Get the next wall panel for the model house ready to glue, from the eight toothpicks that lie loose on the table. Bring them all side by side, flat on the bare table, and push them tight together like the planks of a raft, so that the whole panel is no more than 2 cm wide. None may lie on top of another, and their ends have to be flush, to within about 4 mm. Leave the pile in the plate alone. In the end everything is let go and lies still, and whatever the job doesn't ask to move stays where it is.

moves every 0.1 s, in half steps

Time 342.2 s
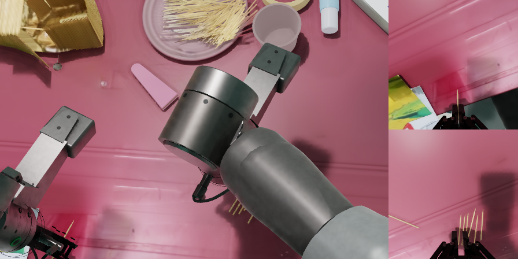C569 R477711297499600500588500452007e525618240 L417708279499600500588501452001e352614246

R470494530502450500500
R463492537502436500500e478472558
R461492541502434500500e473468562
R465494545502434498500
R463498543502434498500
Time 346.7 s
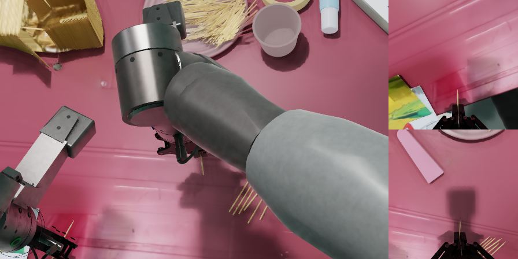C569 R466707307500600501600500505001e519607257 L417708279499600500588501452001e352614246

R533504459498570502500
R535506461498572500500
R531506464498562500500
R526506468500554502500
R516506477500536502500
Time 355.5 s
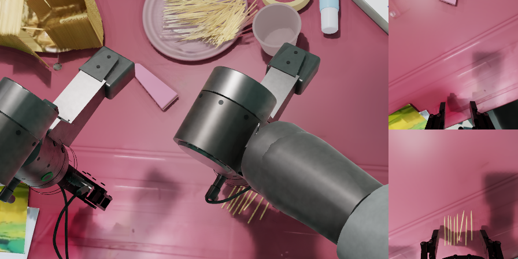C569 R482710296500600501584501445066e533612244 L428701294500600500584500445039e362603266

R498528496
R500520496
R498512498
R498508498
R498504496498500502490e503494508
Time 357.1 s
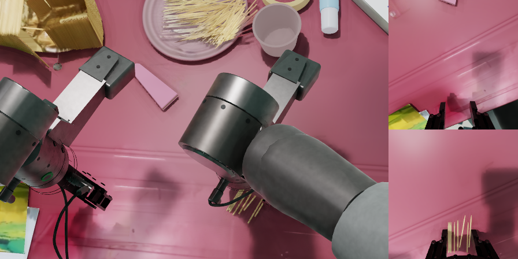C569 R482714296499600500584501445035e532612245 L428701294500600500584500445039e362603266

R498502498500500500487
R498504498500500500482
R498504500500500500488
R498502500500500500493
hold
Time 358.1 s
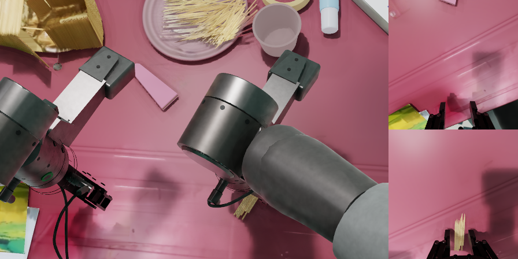C569 R482713295499600500584501445029e533611245 L428701294500600500584500445039e362603266

R509478515
R507484514
R503492508
hold
hold
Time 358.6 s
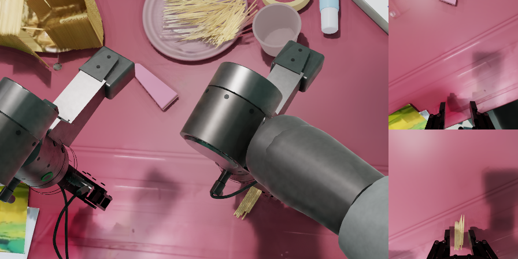C569 R483711297499600500584501445029e534611245 L428701294500600500584500445039e362603266

R516500521500500500472
R529502540500502500472
R534504550500504500483
R530508546
R516514527
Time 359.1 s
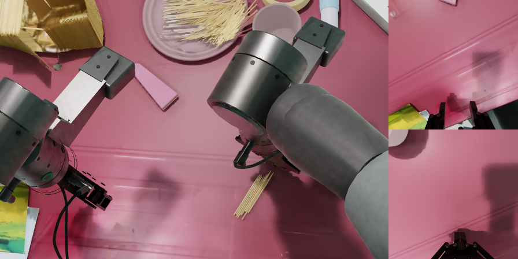C569 R489712305499600500583501445000e532609248 L428701294500600500584500445039e362603266

R505518510
R496516500
R498512496
R496506494
R493502490
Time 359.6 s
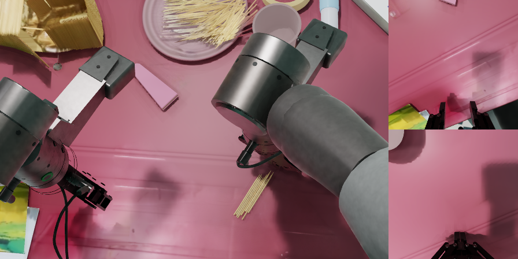C569 R490715305499600500583501444000e530610249 L428701294500600500584500445039e362603266

R489500489
R491502487
R495502488
R495500488
R495500486
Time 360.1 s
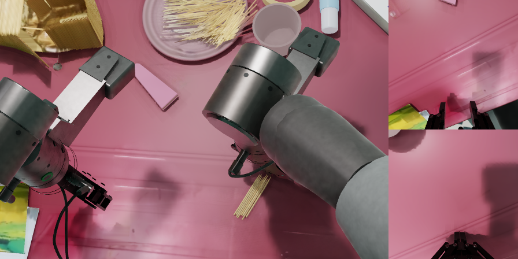C569 R487715303499600500583501444000e531610248 L428701294500600500584500445039e362603266

R493500486
R497502492
R502502498
R504496504
R507492508
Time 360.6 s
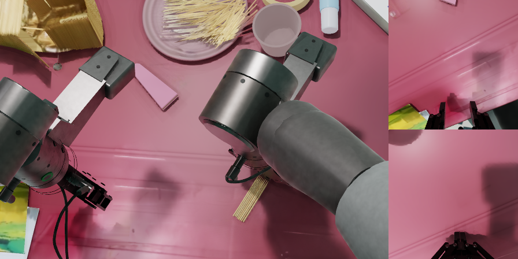C569 R487715302499600500583501444000e531610247 L428701294500600500584500445039e362603266

R507478508
R502466506
R498454502502502500540
R496446496502502500540
R489452491502500500540
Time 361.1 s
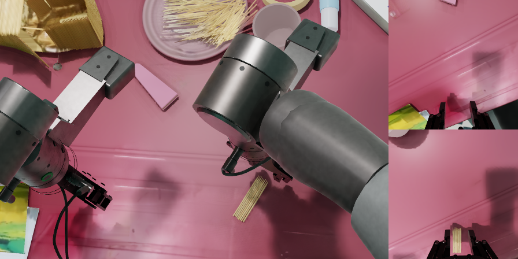C569 R487705301500600500583500444035e535608247 L428701294500600500584500445039e362603266

R489460489502500500522
R489474489500500502509
R493484490
R498494494
hold
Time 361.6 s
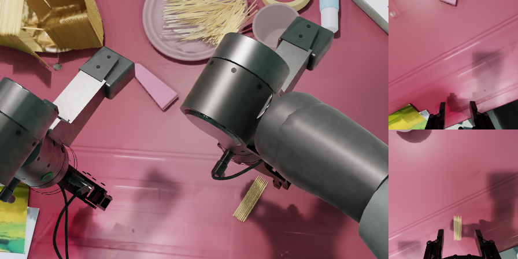C569 R485701299499600501583501444050e538608246 L428701294500600500584500445039e362603266

hold
hold
hold
hold
hold
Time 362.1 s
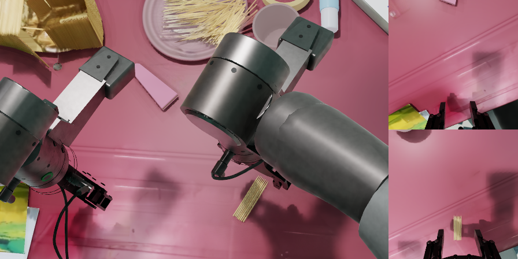C569 R485701299499600501583501444050e538608246 L428701294500600500584500445039e362603266

hold
hold
hold
hold
hold
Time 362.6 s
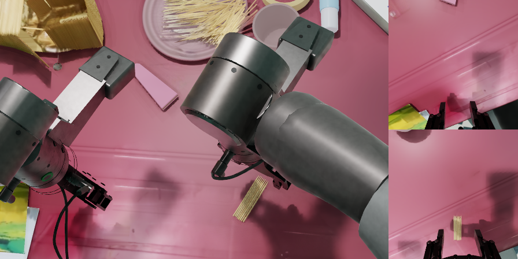C569 R485701299499600501583501444050e538608246 L428701294500600500584500445039e362603266

hold
hold
hold
hold
hold
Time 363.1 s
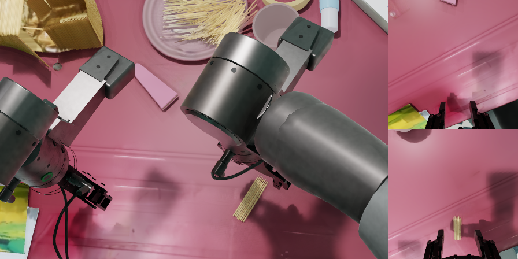C569 R485701299499600501583501444050e538608246 L428701294500600500584500445039e362603266

done
